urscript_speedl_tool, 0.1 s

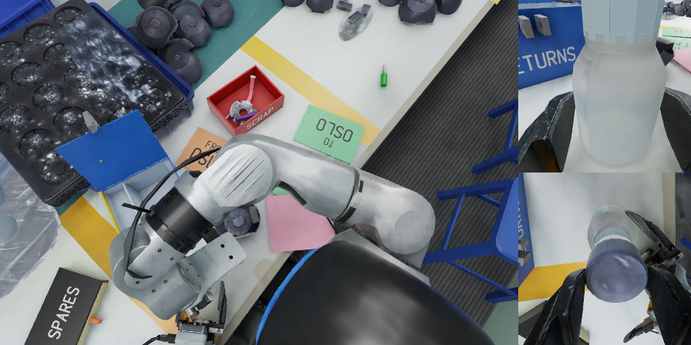R -101 558 -9, 0 100 0, 61 -1 -79, 42. L -101 653 -14, 9 3 100, 100 0 -9, 55. Camera 690, 0 95 31, 100 0 0

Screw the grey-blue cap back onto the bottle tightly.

speedl(in_tool([-0.001, 0.002, 0.028, 0.00, 0.00, 0.00]), a=5) # right
rq_move(161) # right
speedl(in_tool([0.000, 0.000, 0.000, 0.00, 0.00, 0.00]), a=5) # left
rq_move(131) # left
